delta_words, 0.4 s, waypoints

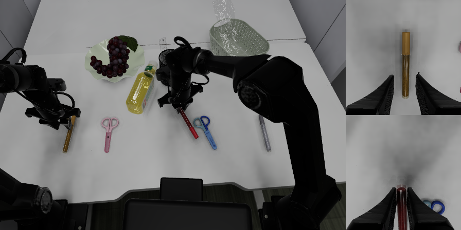R 30 657 444, 1 100 0, 91 -1 42, 14. L -329 639 368, 0 100 0, 100 0 1, 31. Camera 697, 1 84 54, 100 -1 0

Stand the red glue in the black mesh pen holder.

R up 13 away 1 tipleft 1 close 14 L right 0 open 1
